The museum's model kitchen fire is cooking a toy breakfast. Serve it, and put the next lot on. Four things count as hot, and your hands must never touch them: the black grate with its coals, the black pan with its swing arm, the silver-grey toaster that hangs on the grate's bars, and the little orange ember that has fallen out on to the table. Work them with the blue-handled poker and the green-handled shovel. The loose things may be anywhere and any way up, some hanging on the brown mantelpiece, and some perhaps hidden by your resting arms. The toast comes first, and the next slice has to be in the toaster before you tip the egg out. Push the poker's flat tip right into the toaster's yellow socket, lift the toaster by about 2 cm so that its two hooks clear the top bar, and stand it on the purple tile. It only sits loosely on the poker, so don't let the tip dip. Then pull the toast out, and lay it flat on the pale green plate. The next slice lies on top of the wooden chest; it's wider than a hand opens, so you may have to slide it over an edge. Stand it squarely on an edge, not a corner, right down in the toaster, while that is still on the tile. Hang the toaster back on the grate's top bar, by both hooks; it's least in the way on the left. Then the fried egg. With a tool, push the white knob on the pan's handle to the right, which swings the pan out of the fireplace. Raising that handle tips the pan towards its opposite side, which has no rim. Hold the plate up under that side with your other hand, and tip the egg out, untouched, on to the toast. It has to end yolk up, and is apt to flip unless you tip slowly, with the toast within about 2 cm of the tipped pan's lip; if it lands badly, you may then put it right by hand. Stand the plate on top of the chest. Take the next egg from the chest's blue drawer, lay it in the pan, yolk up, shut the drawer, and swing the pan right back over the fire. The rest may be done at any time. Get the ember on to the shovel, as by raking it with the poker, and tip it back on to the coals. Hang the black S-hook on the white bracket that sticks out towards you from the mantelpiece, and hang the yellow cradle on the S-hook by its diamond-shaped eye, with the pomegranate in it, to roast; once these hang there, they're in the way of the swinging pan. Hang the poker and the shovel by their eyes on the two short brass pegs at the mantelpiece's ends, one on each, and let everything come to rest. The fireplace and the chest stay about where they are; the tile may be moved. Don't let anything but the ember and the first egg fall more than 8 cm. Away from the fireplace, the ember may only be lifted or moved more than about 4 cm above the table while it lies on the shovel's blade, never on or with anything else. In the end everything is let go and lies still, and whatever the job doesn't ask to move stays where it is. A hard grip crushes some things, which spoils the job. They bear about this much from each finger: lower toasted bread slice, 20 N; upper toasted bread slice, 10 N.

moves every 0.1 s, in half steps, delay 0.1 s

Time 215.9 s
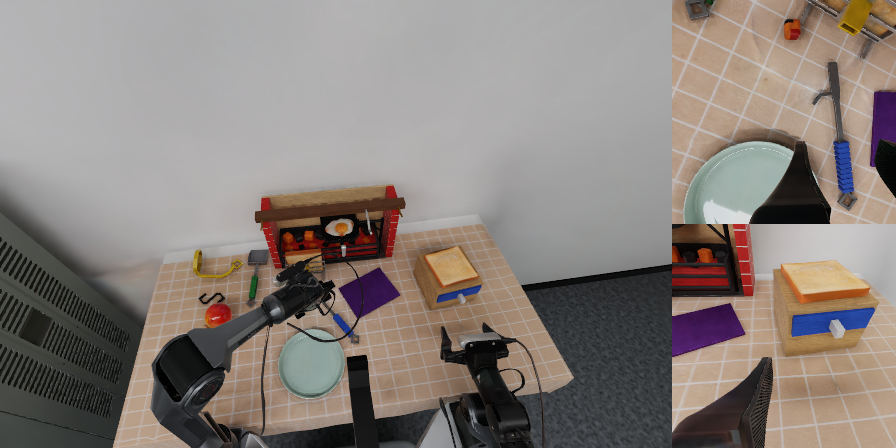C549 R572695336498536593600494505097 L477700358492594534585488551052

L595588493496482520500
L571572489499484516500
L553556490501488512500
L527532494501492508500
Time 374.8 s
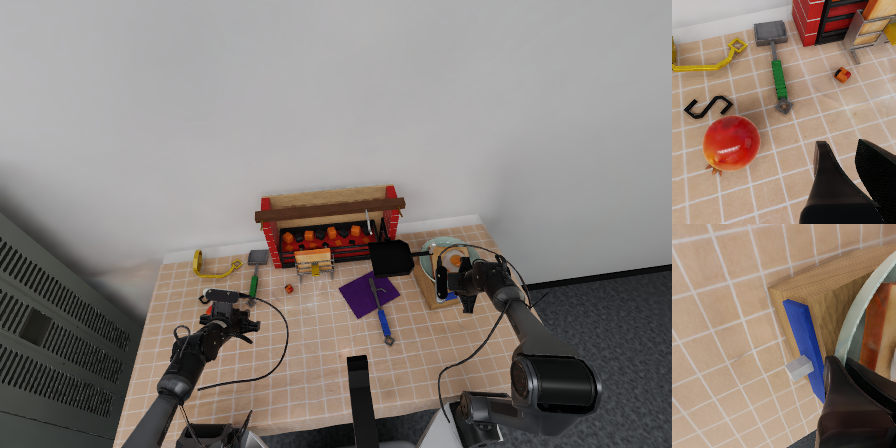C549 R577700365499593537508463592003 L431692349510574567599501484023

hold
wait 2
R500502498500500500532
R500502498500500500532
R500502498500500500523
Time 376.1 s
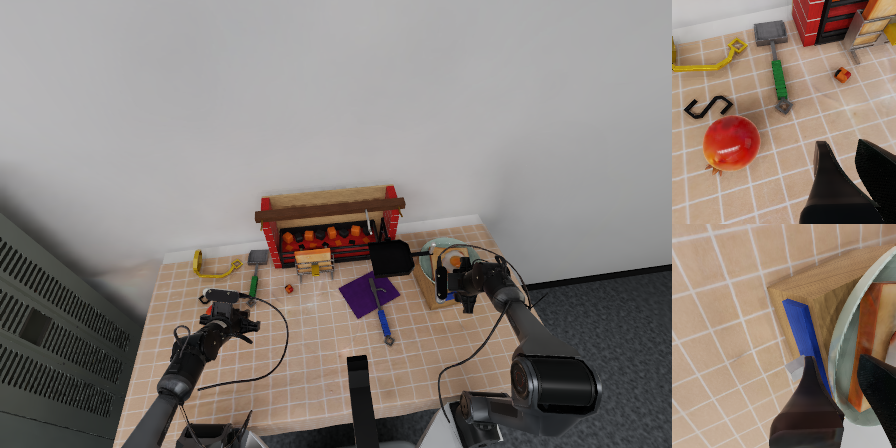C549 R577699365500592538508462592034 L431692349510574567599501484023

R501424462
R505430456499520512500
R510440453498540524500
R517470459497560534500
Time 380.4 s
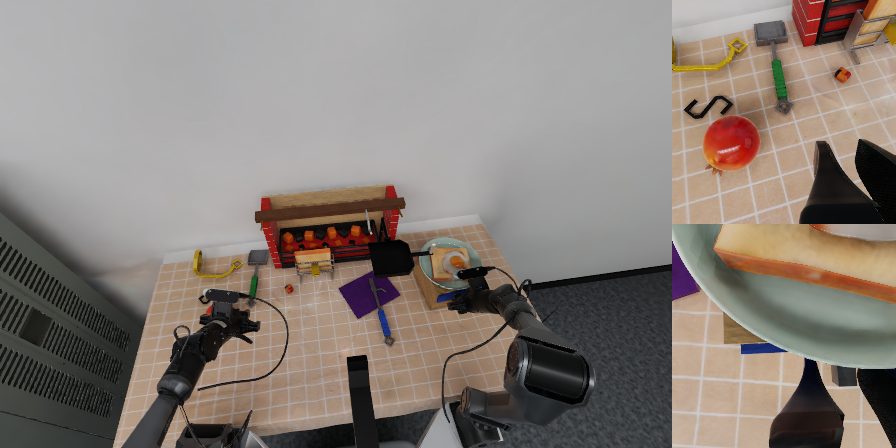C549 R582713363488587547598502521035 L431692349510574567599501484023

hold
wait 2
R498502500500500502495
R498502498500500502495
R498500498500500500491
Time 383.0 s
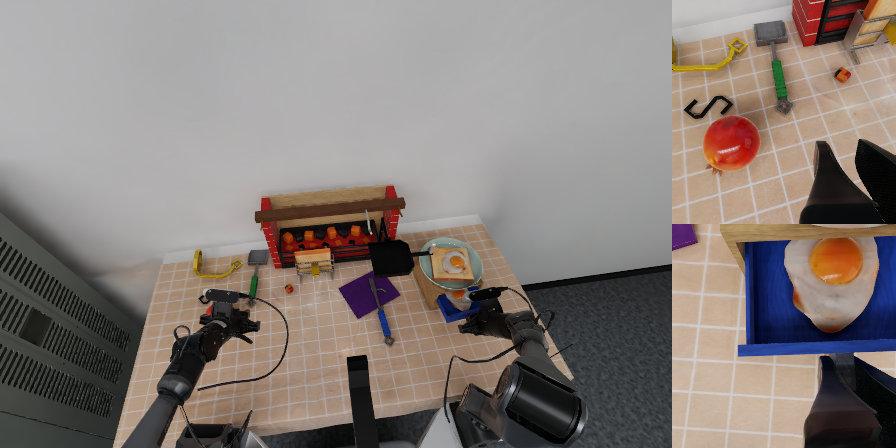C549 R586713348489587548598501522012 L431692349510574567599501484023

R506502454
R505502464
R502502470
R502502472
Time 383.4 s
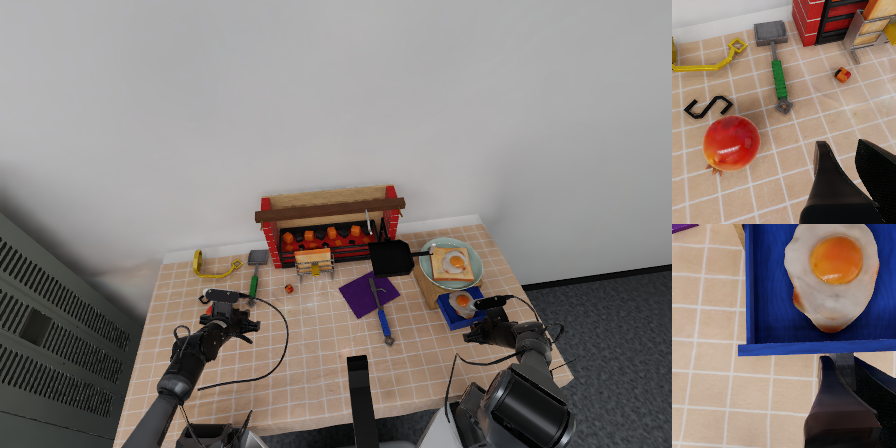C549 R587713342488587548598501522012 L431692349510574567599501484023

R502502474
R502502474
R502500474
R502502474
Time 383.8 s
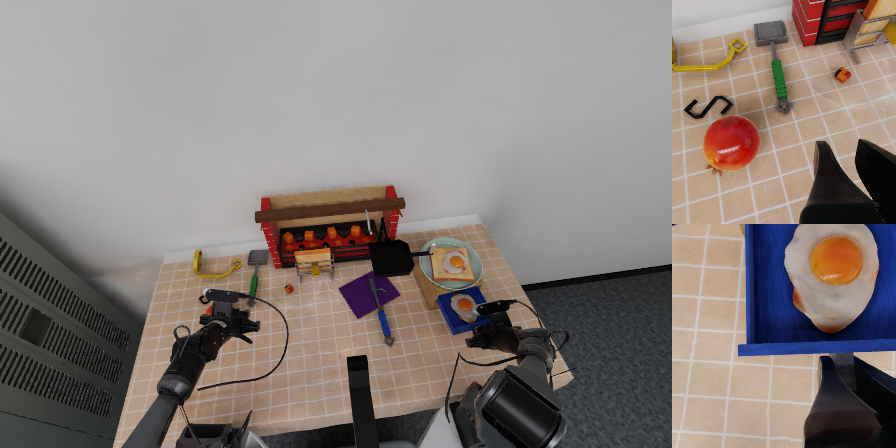C549 R588713339488587548598501522012 L431692349510574567599501484023

R502500480
R501500486
R499502490
R499502492
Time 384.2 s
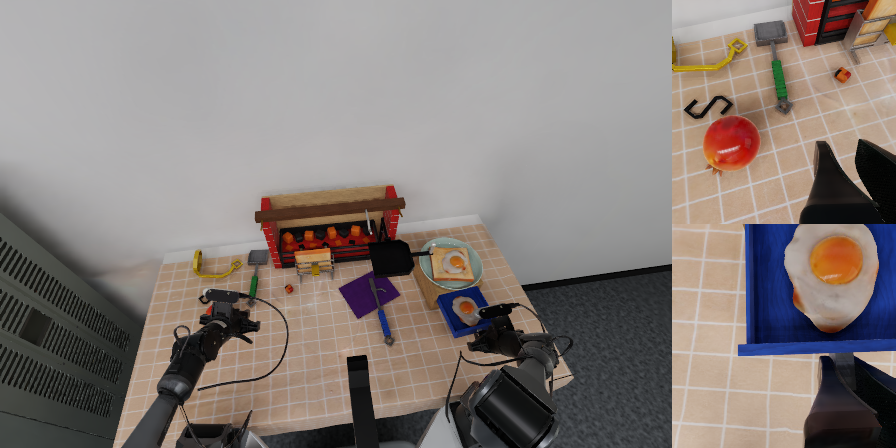C549 R588713337488587548598501522012 L431692349510574567599501484023

R499500492
R499500492
R499502492
R499502492
R498500494
R499500492
R499502492
R499500492
R498500494
R499502492
R498500494496502500525
R498500494496502500525
R498500494498500500515
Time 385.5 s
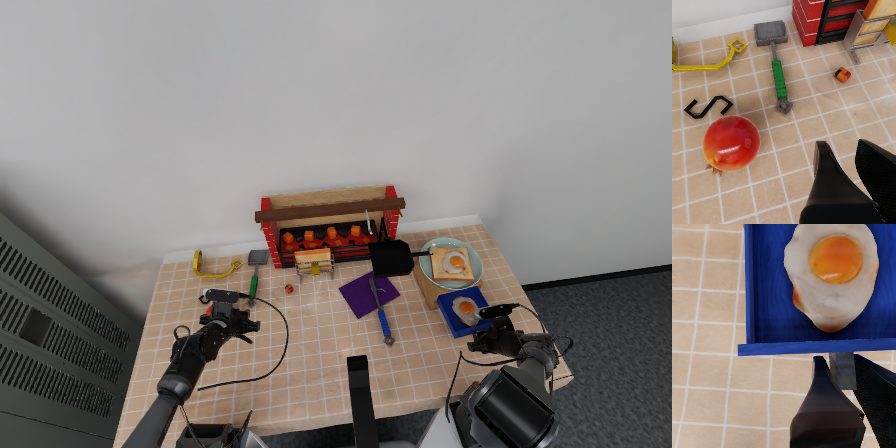C549 R588713337488587547598502521028 L431692349510574567599501484023

R500498496
hold
hold
hold
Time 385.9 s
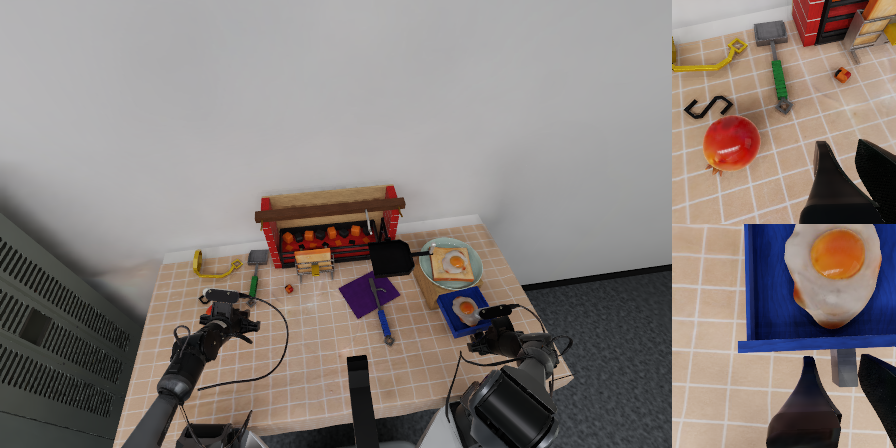C549 R588713336488588547598502521036 L431692349510574567599501484023

R501480488
R504460478
R504452474
R504452476
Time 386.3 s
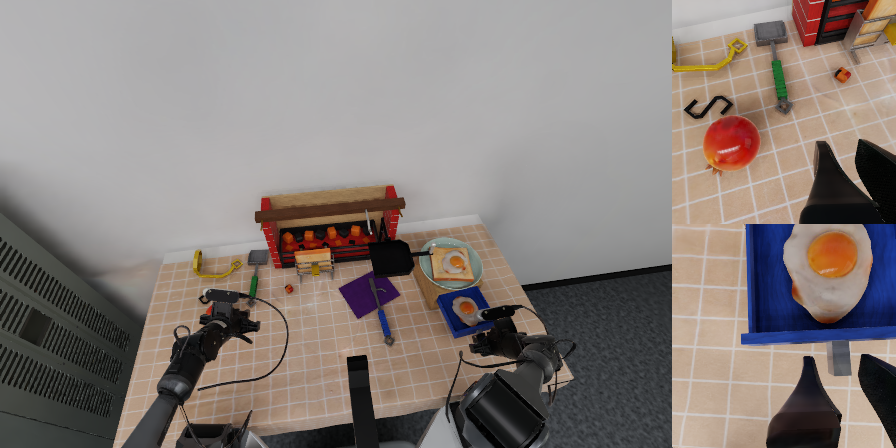C549 R589710334489587547598501521036 L431692349510574567599501484023

R501468486
R500482494
R500490498
R502492500
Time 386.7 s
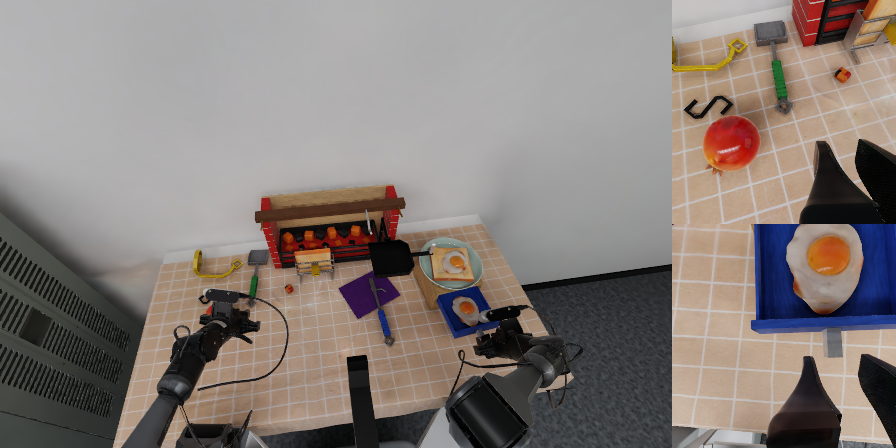C549 R589706332488587547598502522036 L431692349510574567599501484023

R502492500
R502492500
R502492500
R502492500
R502492500
R502494500
hold
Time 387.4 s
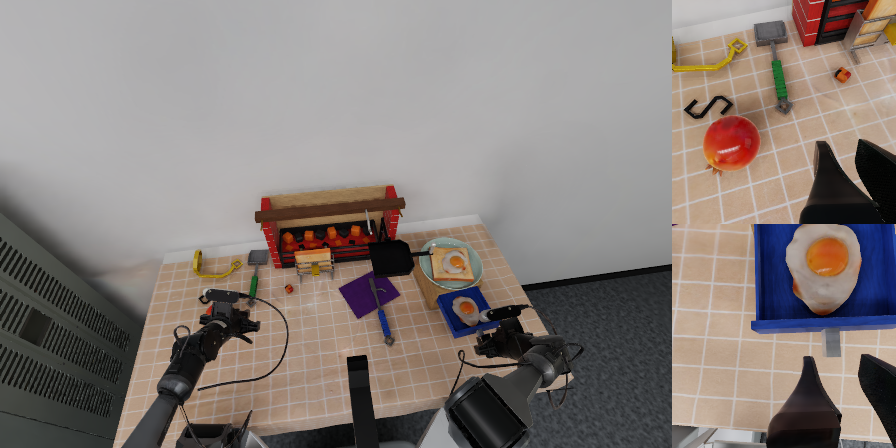C549 R589706332488587547598502522036 L431692349510574567599501484023

hold
hold
hold
R494486500490492497540
R490472501480482496540
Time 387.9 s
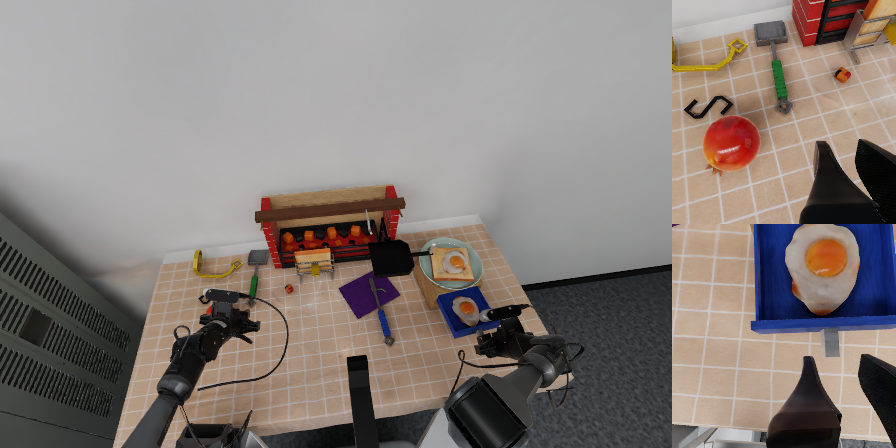C549 R589705332488588547598502522043 L431692349510574567599501484023

R491464515479484492540
R496466526481490490522
R496478552488508493509
R497488564496520496500
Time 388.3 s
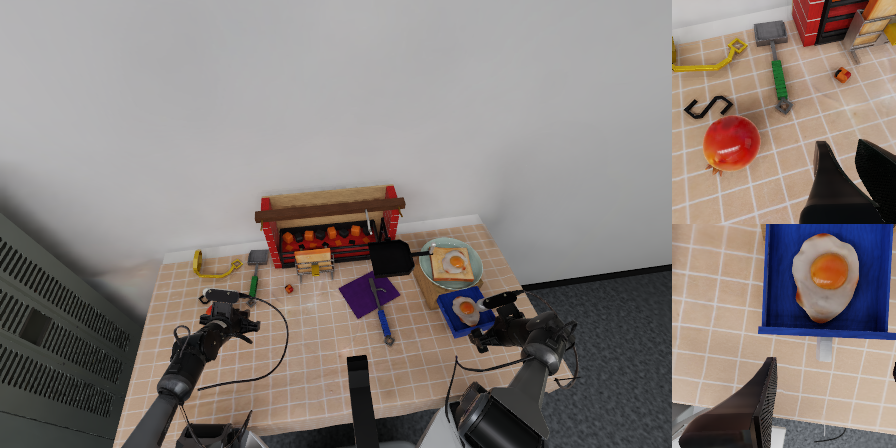C549 R588699335490592538595499530091 L431692349510574567599501484023

R498498554500522498500
R498502552504522500500
R496506548504520502500
R494508548506520502500
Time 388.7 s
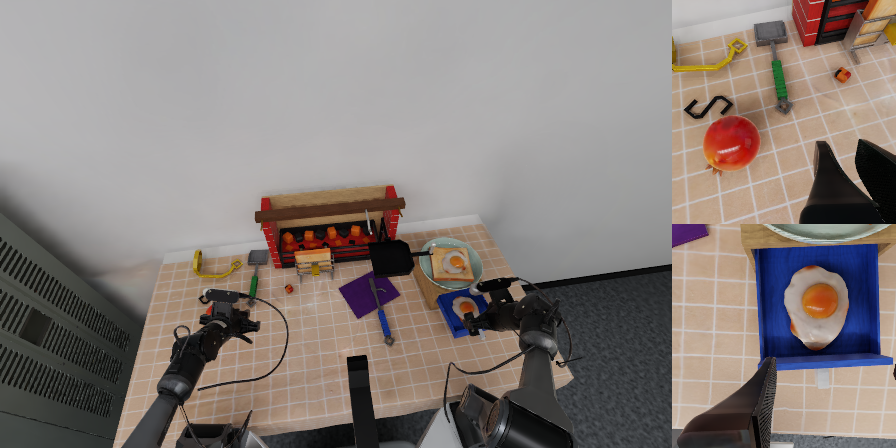C549 R587697343494593537598499519091 L431692349510574567599501484023

R495508542506518502500
R497506536504514500500
R498506530504510502500
R496506526504508502500
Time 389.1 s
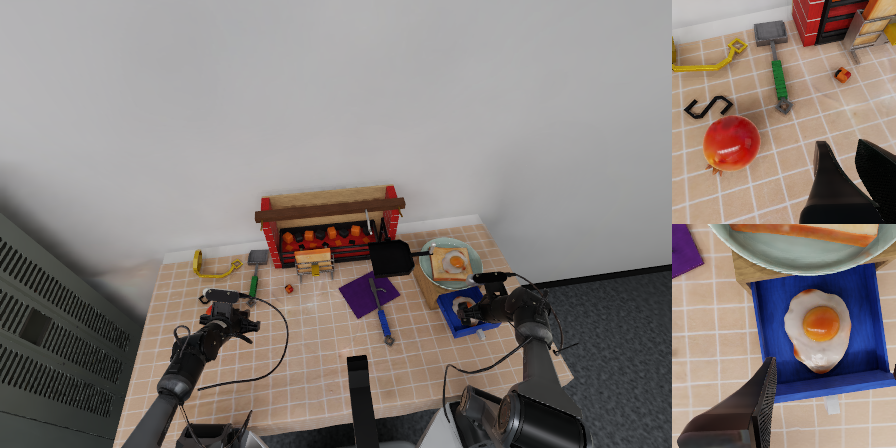C549 R585698348495592539600502510091 L431692349510574567599501484023

R496506526504508502500
R494506526504508502500
R494506526504510502500
R496504520502506500500
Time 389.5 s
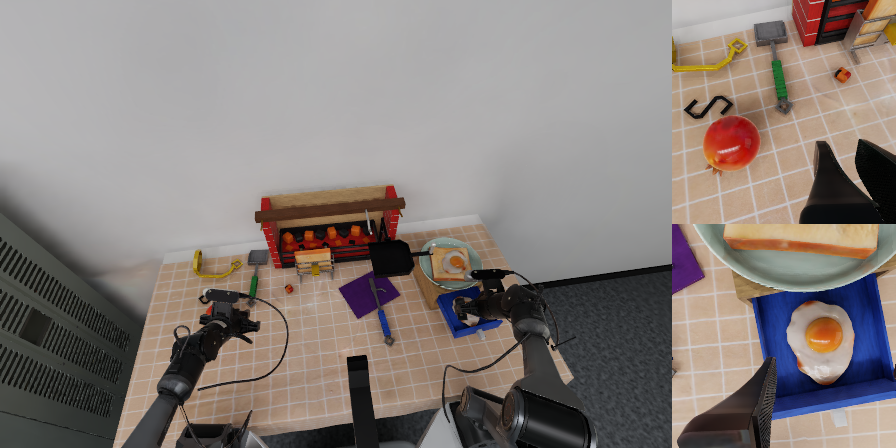C549 R584699351495591540600503506091 L431692349510574567599501484023

R501504514
R503504510
R503504510
R501504510
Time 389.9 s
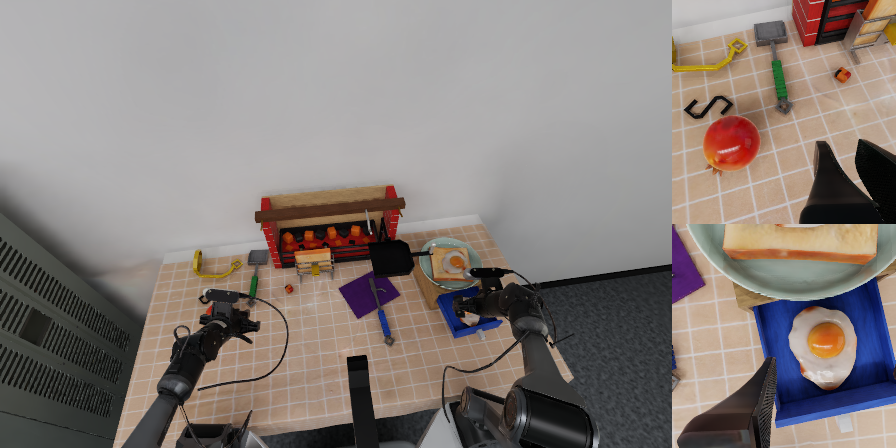C549 R584699352495591540600504503091 L431692349510574567599501484023

R501504510
R501504508
R503504508
R503504508
R503504508
R501504508
R501504508
R501504508
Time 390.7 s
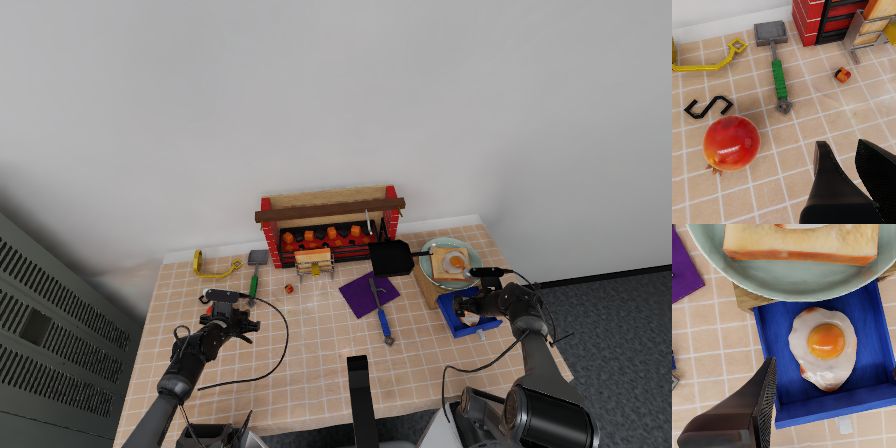C549 R584699352495591541600504503091 L431692349510574567599501484023

R502504506
R502502506
R502502504
R502502504
R502502504
R502504504
R502502504
R502502504
R500502504
R502502504
R502502504
R502518506
R501534510
R501544512502500498500
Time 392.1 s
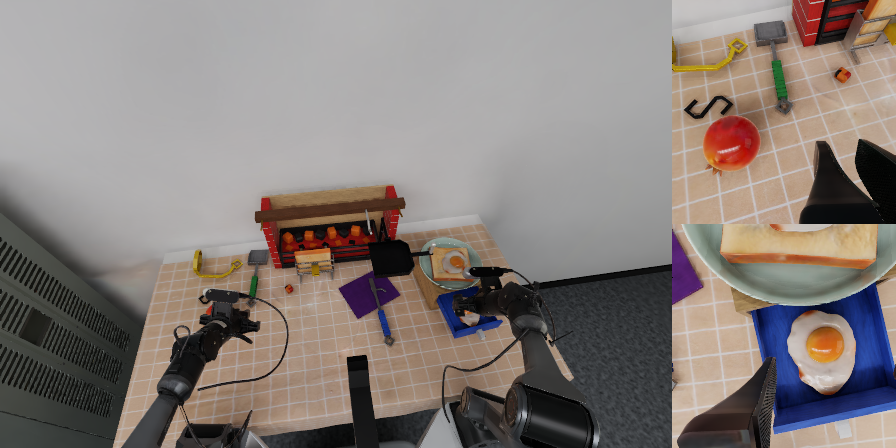C549 R584700353496591541600503503091 L431692349510574567599501484023

R497546510
R495540508
R495532508
R496528506
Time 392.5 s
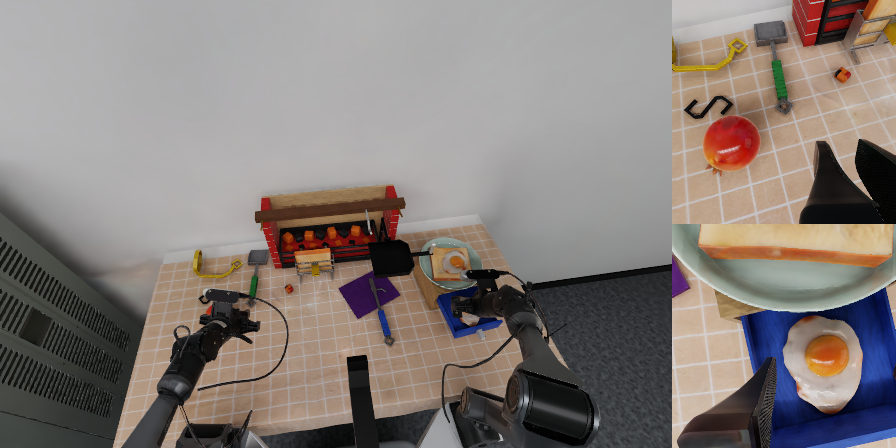C549 R585706355497591542600501503091 L431692349510574567599501484023

R496526506
R494524504
R494524502
R494524500
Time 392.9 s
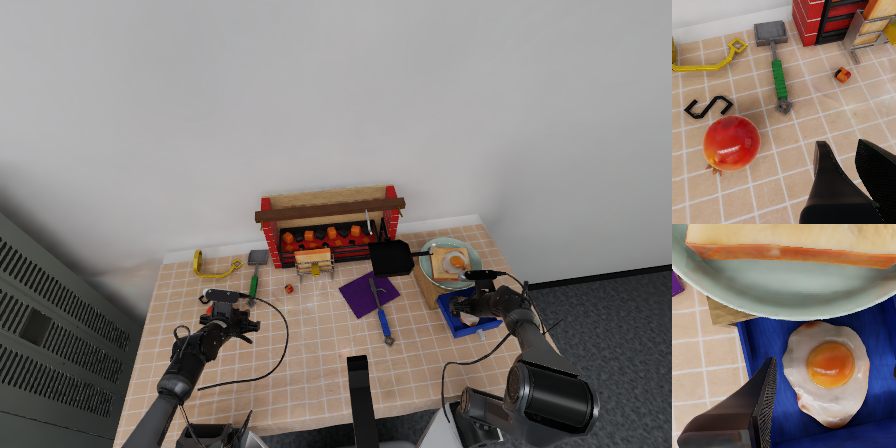C549 R585709357497591542600501503091 L431692349510574567599501484023

R494520498
R494516496
R494512496
R496510496
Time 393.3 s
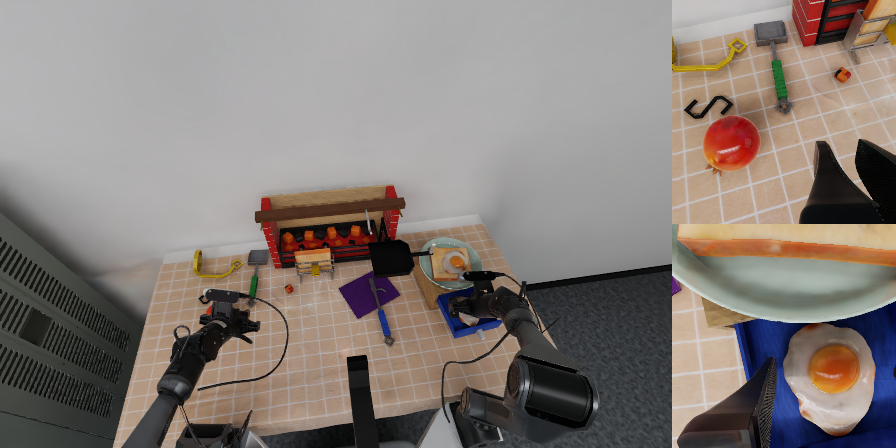C549 R585710357497591542600501503091 L431692349510574567599501484023

R496510496
R494510496
R494510496
R496508494
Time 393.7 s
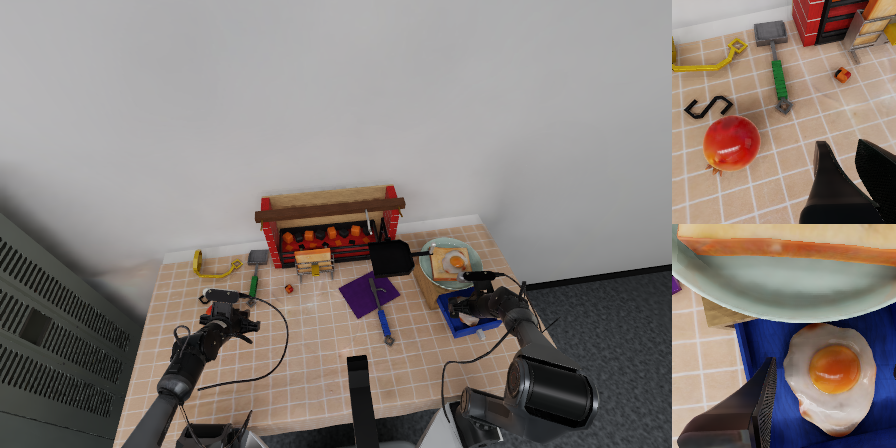C549 R585710357497591542600501504091 L431692349510574567599501484023

R496508494
R496510494
R494510494
R494508494
R494508496
R496512496
R496516496
R496516496
R496514494
R496510494
R496510494
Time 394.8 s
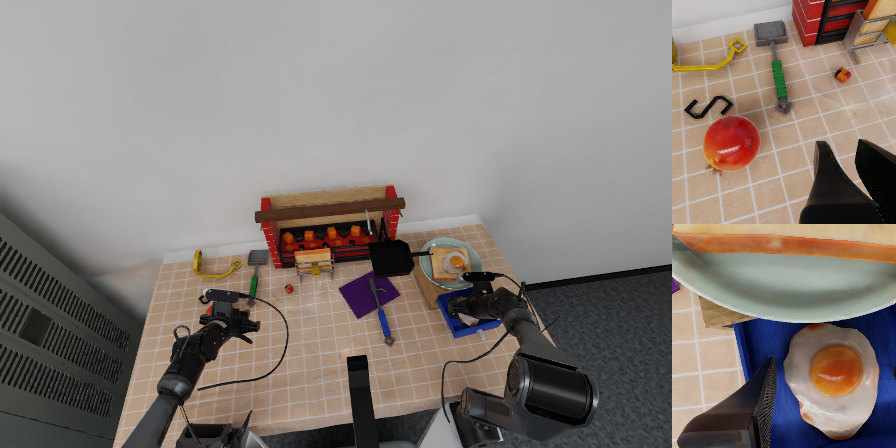C549 R585711357497591542600501504091 L431692349510574567599501484023

R496510494
R494510494
R494508496
R496508496
R496508496
R496508496
R496508496
R496508496
R496508496
R496508496
R498506496
hold
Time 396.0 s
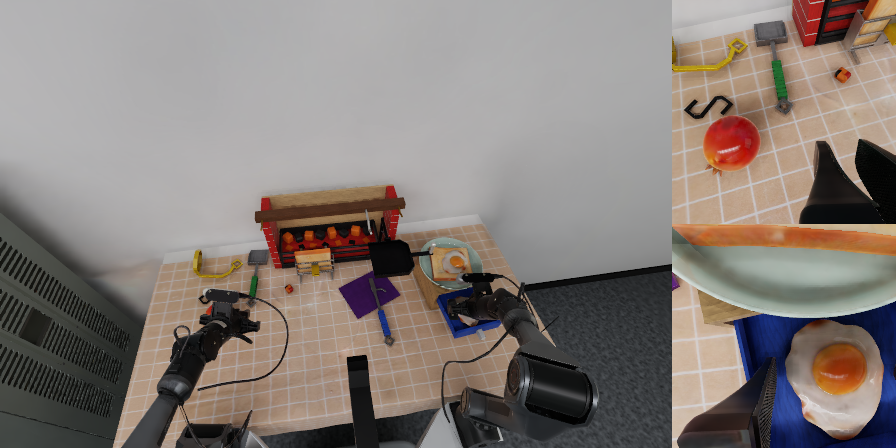C549 R584712357497591542600502503091 L431692349510574567599501484023

hold
hold
hold
R500500500500498500495
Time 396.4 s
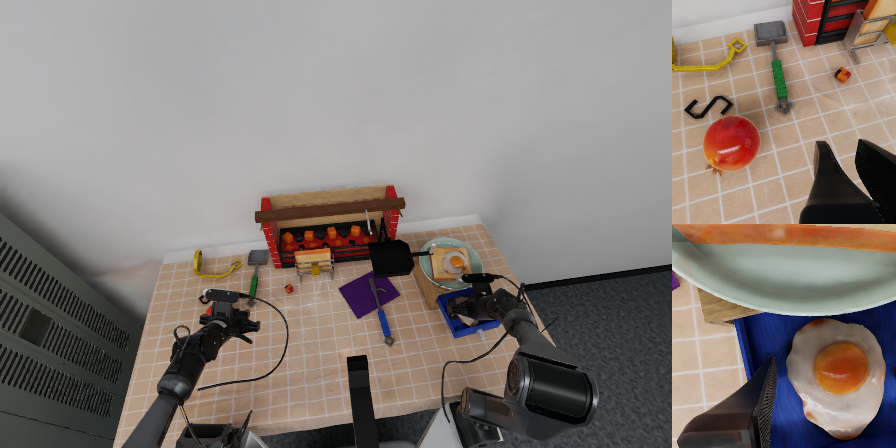C549 R584712356497591542600502503091 L431692349510574567599501484023

R500500500500500500495
R500500500500500500491
R498500500500500500491
R500500500500500500491
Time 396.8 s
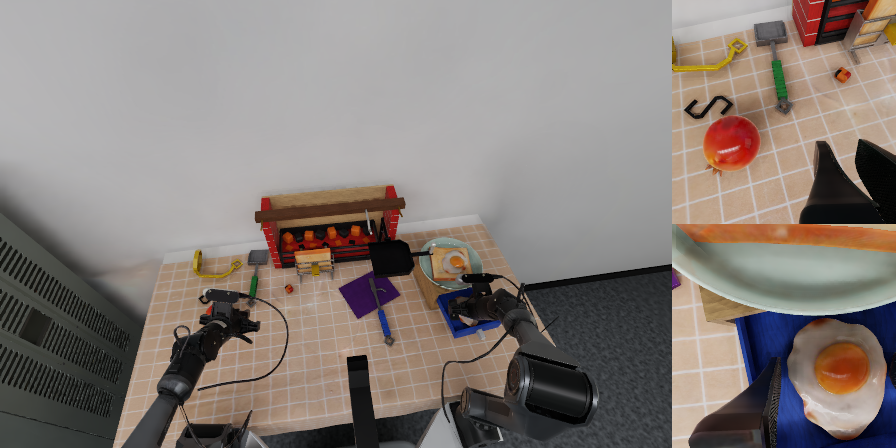C549 R584712356496591542600502504082 L431692349510574567599501484023

R500500500500500500491
R500500500500500500491
R500500500500500500491
R500500500500500500491
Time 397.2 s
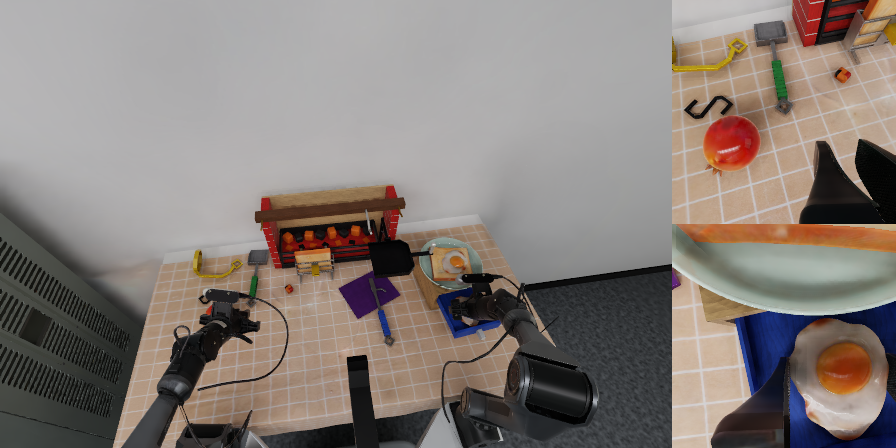C549 R584712356496591542600502504070 L431692349510574567599501484023

R500500500500500500491
R500500500500500500495
R500500500500500500495
R500500500500500500495
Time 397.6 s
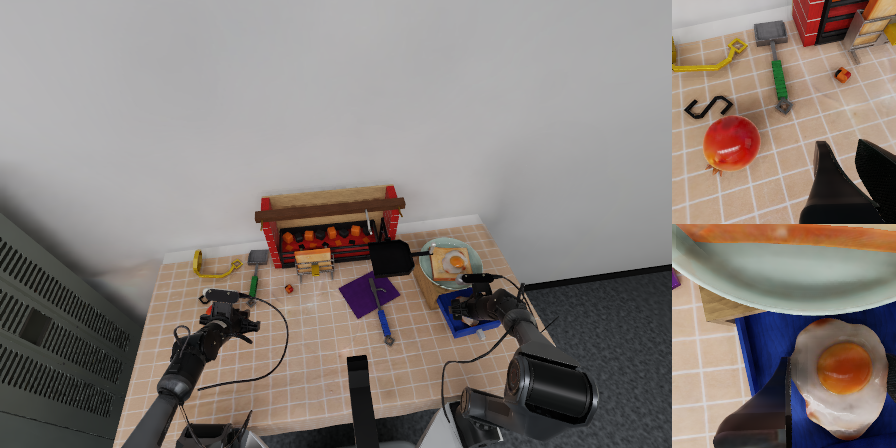C549 R584712356496591542600502504069 L431692349510574567599501484023

R500500500500500500505
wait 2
R500488500
R500478500
R500460500
R500442502
R502428502
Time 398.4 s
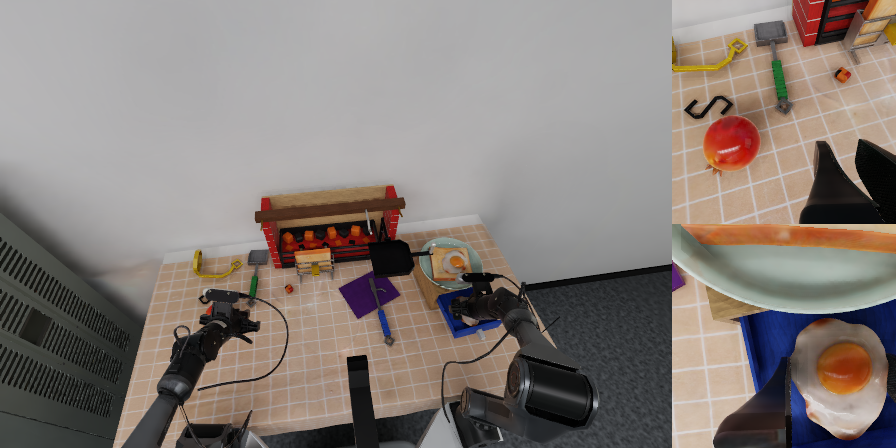C549 R583710356496591541600503504069 L431692349510574567599501484023

R502422500
R485412507502496498500
R467404513502494498500
R446418524502490498500
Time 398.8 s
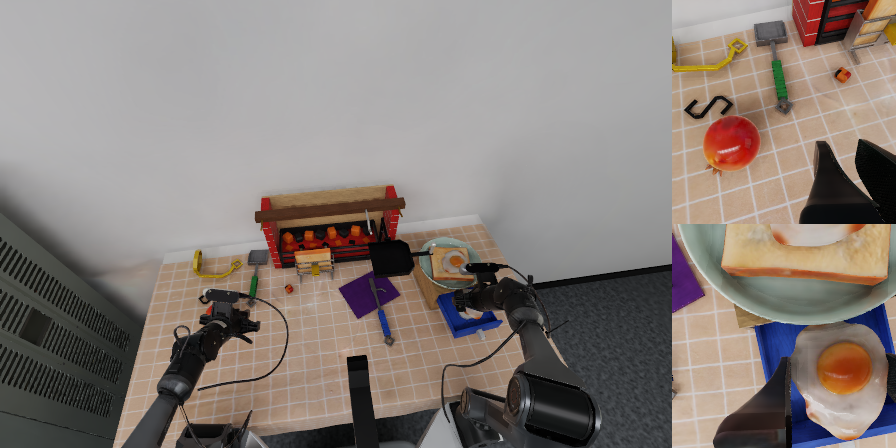C549 R582699357495591541600503505069 L431692349510574567599501484023

R436436529502488498500
R431452531502488498500
R431460533500488498500
R431464533498488498500
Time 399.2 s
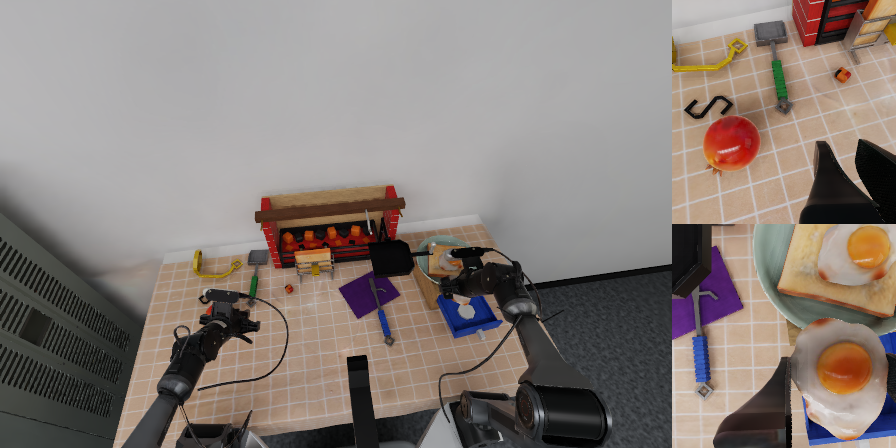C549 R571690362492591542599503513069 L431692349510574567599501484023

R433464533498488498500
R433460533500488498500
R435456535500488498500
R437454535500488498500
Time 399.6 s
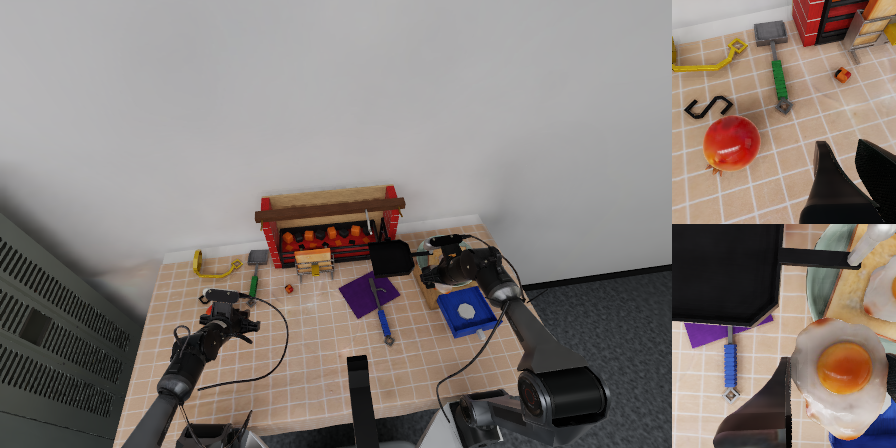C549 R559685368489591540598503521069 L431692349510574567599501484023

R439456539500486498500
R437460541500486498500
R439464541500486498500
R441472542500488498500
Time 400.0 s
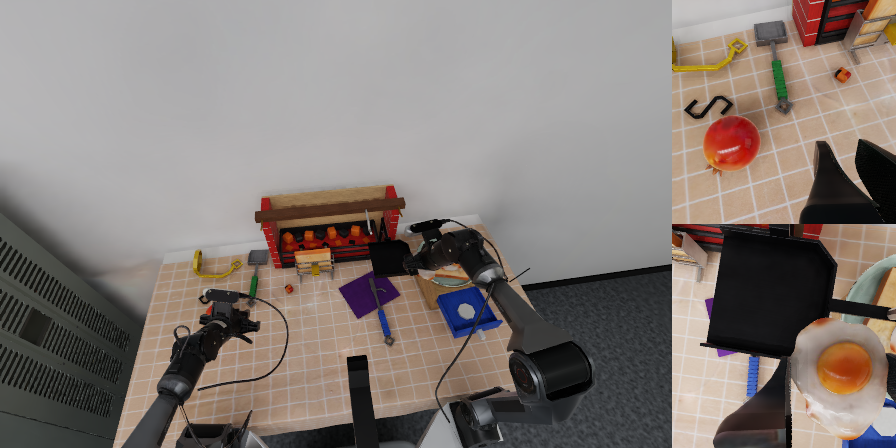C549 R548679375485591539596503529069 L431692349510574567599501484023

R449480538500490498500
R457486535500490498500
R466488529502492498500
R476486522502494498500
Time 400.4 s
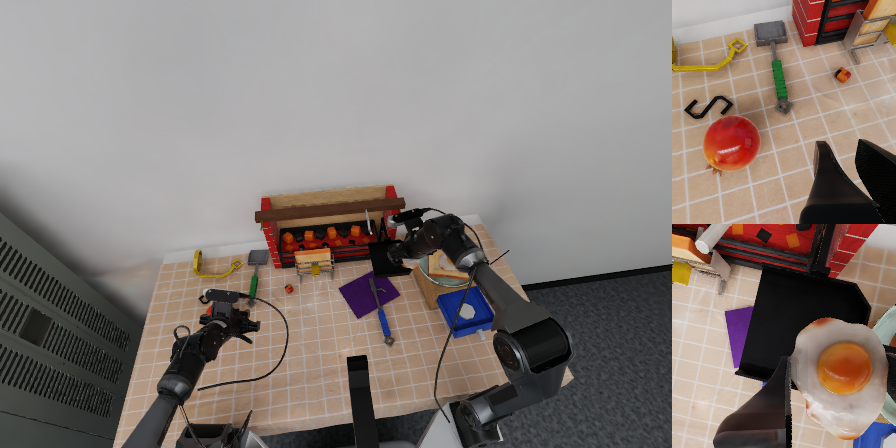C549 R539677381482591537593504536069 L431692349510574567599501484023

R481488519
R485488515502496498500
R487490513
R489490513
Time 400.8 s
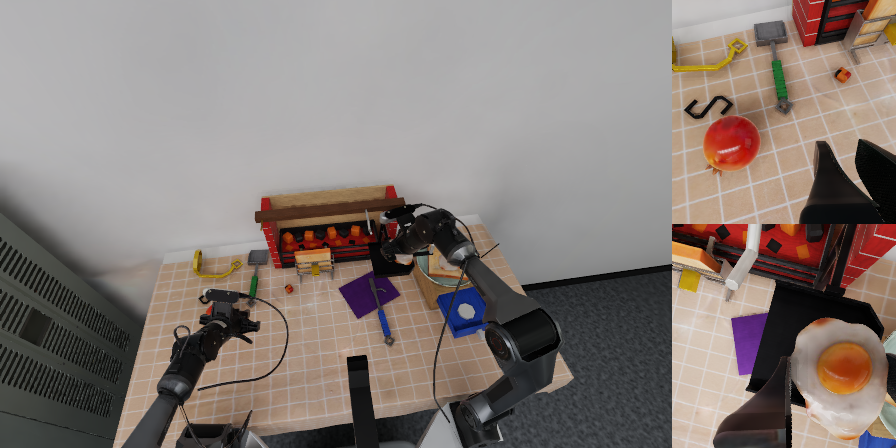C549 R535677384481591537592504538069 L431692349510574567599501484023

R489490511502498498500
R489488511502498498500
R491488511
R495488508
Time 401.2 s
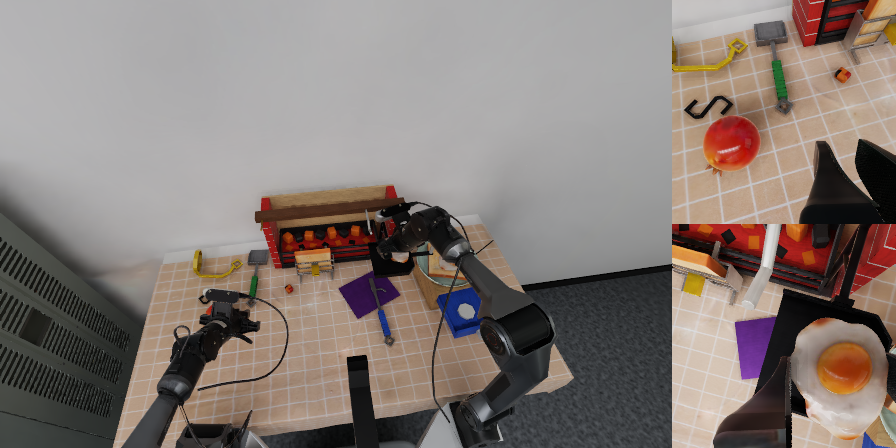C549 R532677386480591537592504540069 L431692349510574567599501484023

R500490504
R504490502
R504488502
R504488502
R504488500
R506490500
R506490500
R506490500
R506490500
R504490500
R504490500
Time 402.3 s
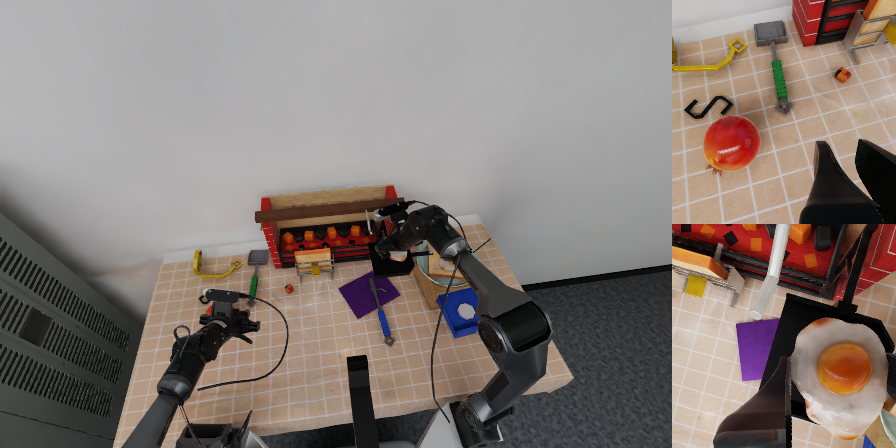C549 R532677386481591537592503540069 L431692349510574567599501484023

R502490500
R502490500
R502490502
R500490502
R500492502
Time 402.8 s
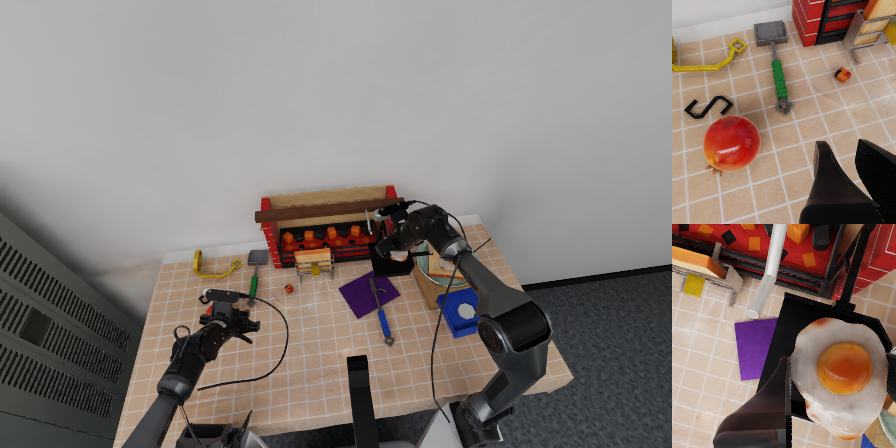C549 R532677386481591537592503540069 L431692349510574567599501484023

R502492500
R502492500
R500492500
R502492500
R500492500
R500492500
R500492500
R502492500
R502492500
R500494500
R500502502
R500512502
R498518502
R498526502
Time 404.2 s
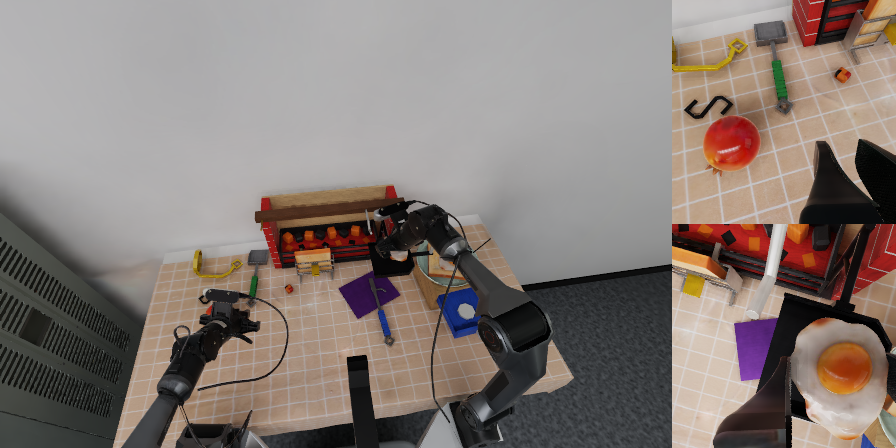C549 R532677386481591537592503540069 L431692349510574567599501484023

R498518504
R498518504
R498518504
R498520502500500500500
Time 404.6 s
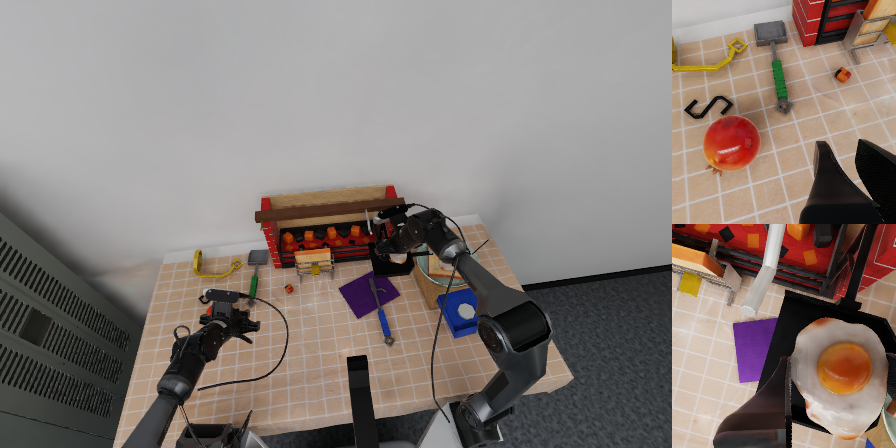C549 R532680386481591537592503540069 L431692349510574567599501484023

R498522504
R498522504
R498524504
R498518502
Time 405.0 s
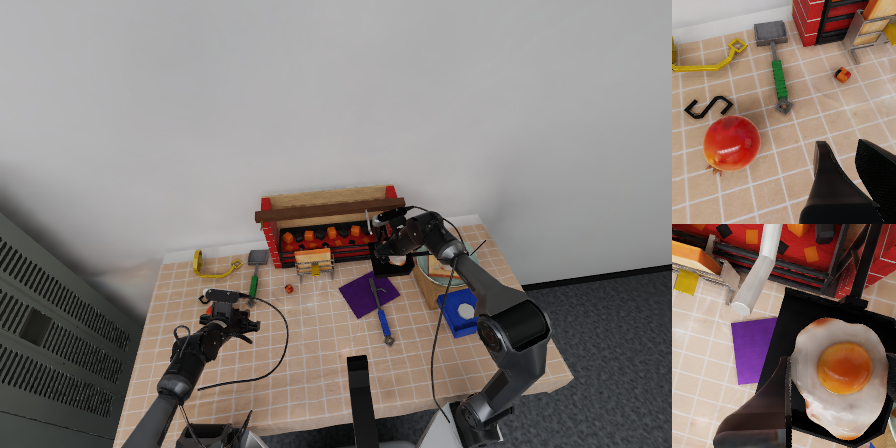C549 R531683387481591537592503540069 L431692349510574567599501484023

R498512502
R498508502
R498506502
R498506502
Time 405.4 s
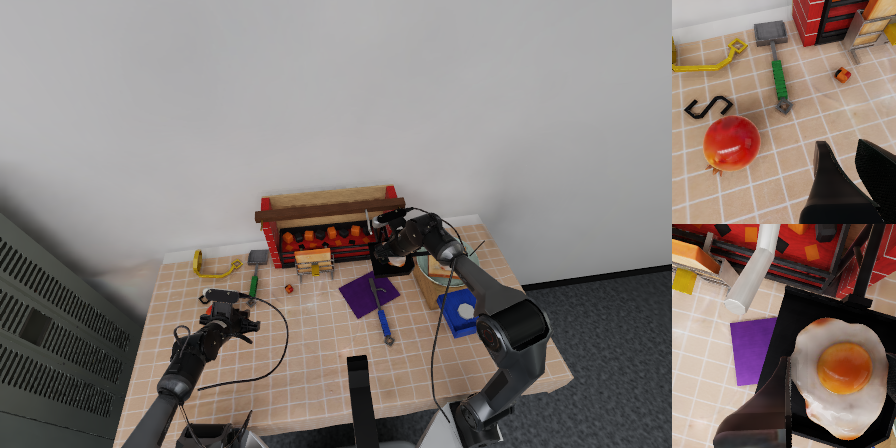C549 R531684387481591537592503540069 L431692349510574567599501484023

R498506502
R500504500
hold
hold
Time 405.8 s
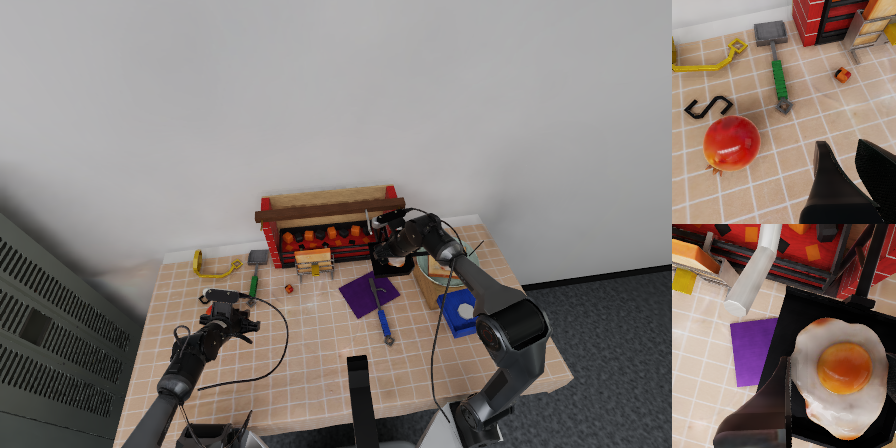C549 R531684387481591537592502540069 L431692349510574567599501484023

hold
hold
R500500500500500500514
R500500500500500500511
R500498500500500500506
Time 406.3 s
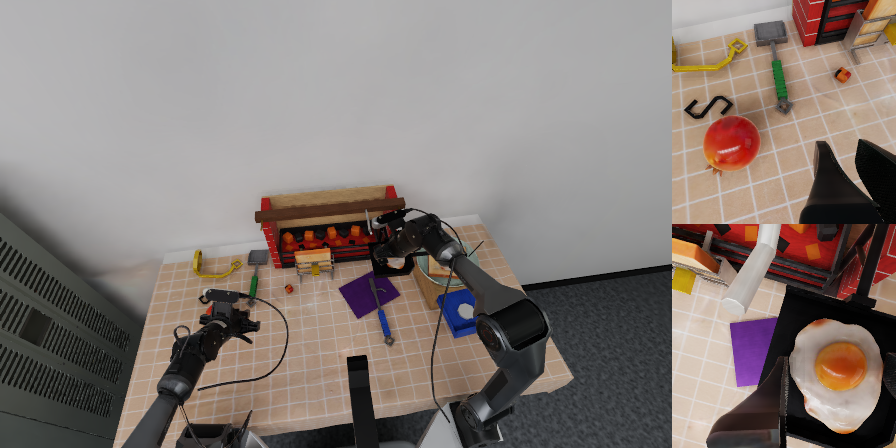C549 R531685387481591537592502540077 L431692349510574567599501484023

hold
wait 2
R502482496
R505464490
R507448487
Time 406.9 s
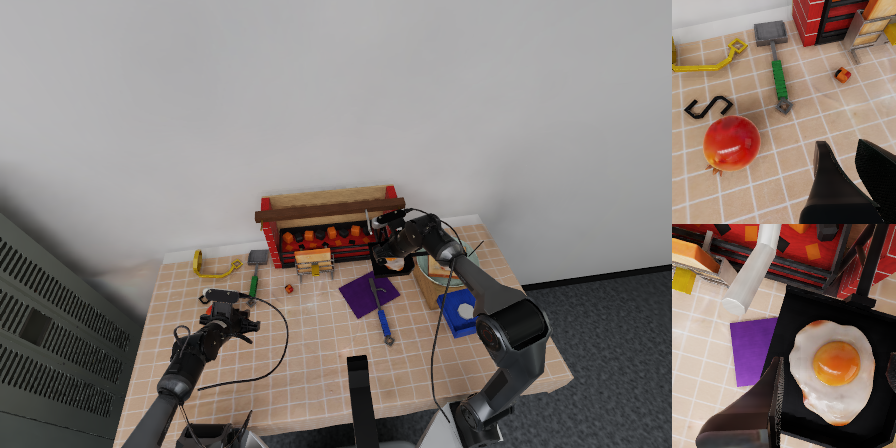C549 R531684387481591537592503540080 L431692349510574567599501484023

R507436483
R509436483
R509442483
R507460487
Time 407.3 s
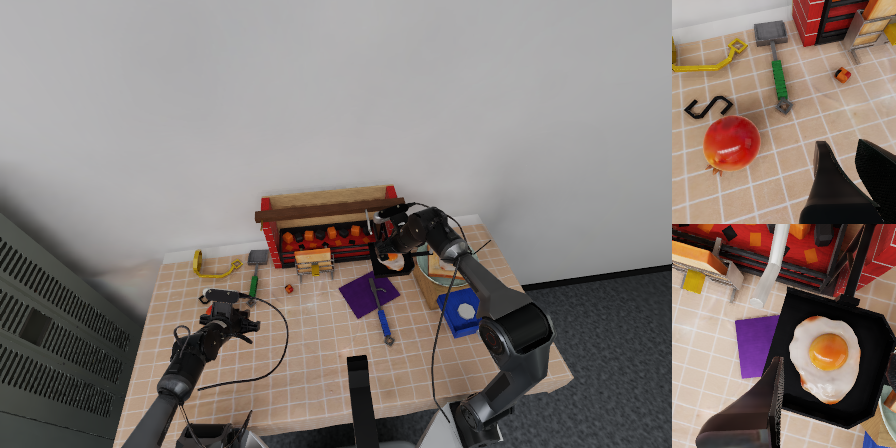C549 R532677385481591536592503540080 L431692349510574567599501484023

R505476490
R504484494
R504486496
R504486496
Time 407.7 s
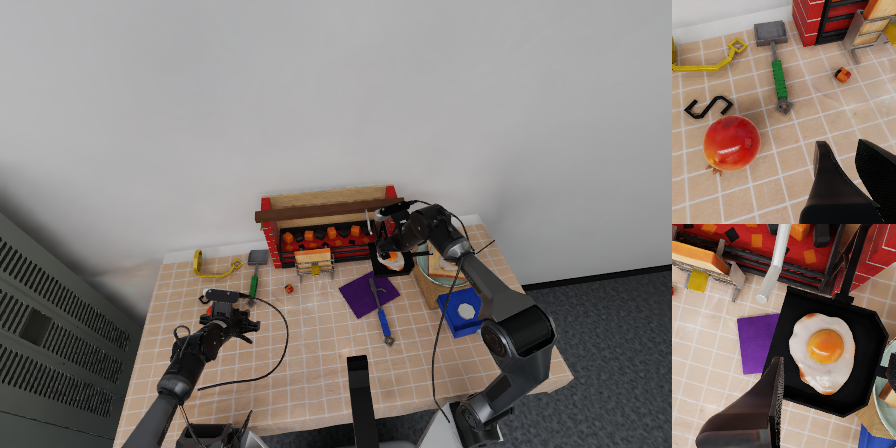C549 R532675384481591536592503540080 L431692349510574567599501484023

R504486496
R502486496
R502488496
R502490498
R502494498
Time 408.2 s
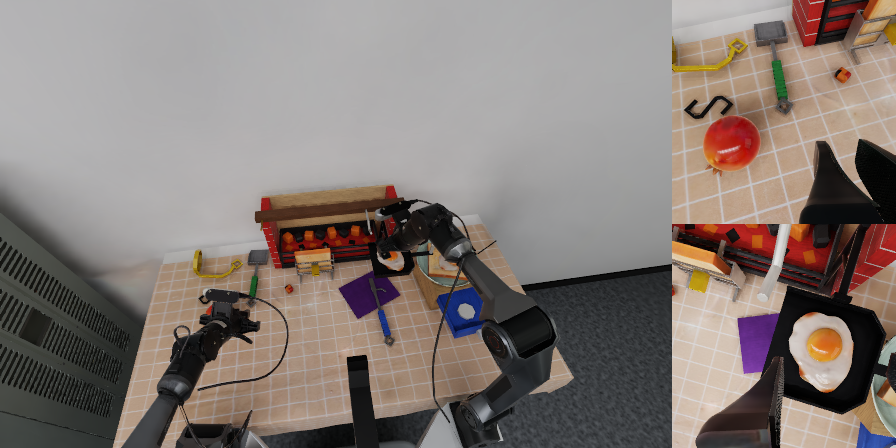C549 R532674384481591537592503540080 L431692349510574567599501484023

R502494500
R502494500
R502494500
R500496498
R500496498
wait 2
R523496488495514512495
R546496475490526525495
R571498459485542541491
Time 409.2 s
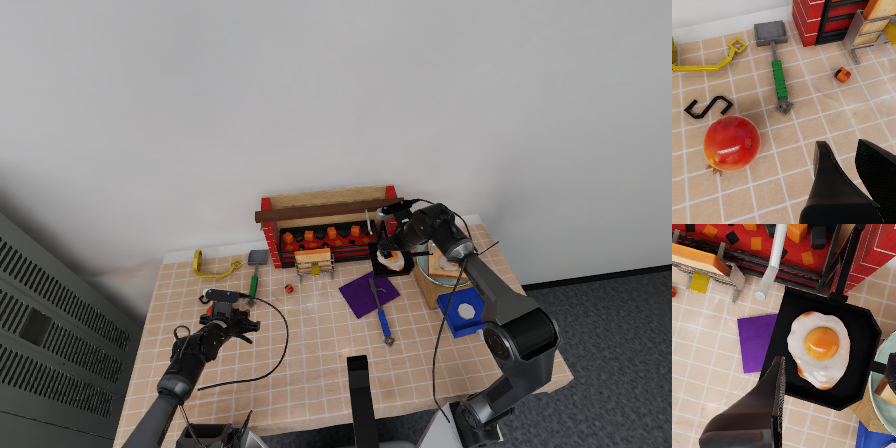C549 R534672383481591537593504538077 L431692349510574567599501484023

R582500450484552553491
R582498448490560557491
R580494452494562558491
R581496458500566556491
